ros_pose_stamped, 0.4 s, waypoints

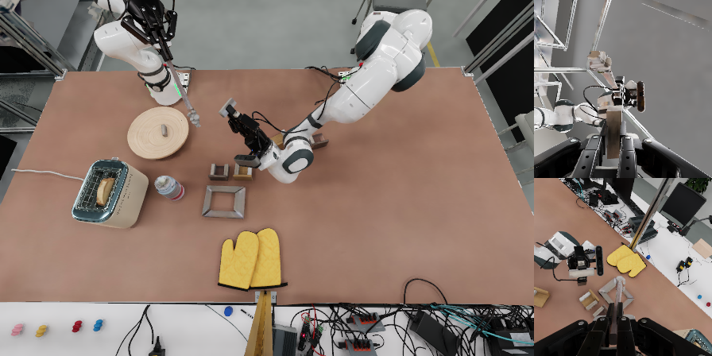R 358 -227 551, 61 27 -74, 66 -69 30, 8. L 410 -94 406, -34 -58 74, 38 64 67, 17. Camera 828 28 931, -35 -1 -94, 0 100 -1
right_pose: {position: {x: 0.3579, y: -0.2269, z: 0.5509}, orientation: {x: 0.846, y: 0.394, z: 0.360, w: 0.009}}
right_gripper: {position: 0.0079}
left_pose: {position: {x: 0.4097, y: -0.0944, z: 0.4064}, orientation: {x: 0.345, y: -0.093, z: -0.246, w: 0.901}}
left_gripper: {position: 0.0173}

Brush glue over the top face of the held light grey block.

right_pose: {position: {x: 0.3238, y: -0.2066, z: 0.5621}, orientation: {x: 0.832, y: 0.374, z: 0.409, w: 0.026}}
right_gripper: {position: 0.0000}
left_pose: {position: {x: 0.4099, y: -0.0944, z: 0.4064}, orientation: {x: 0.345, y: -0.093, z: -0.246, w: 0.901}}
left_gripper: {position: 0.0001}
